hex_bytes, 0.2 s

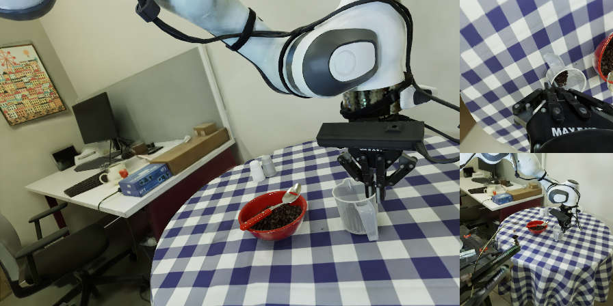R 195 304 436, -8 100 6, -75 -10 66, 4. Camera 382, -10 30 95, 95 31 0

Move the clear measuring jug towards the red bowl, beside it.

800800800800800800FFF
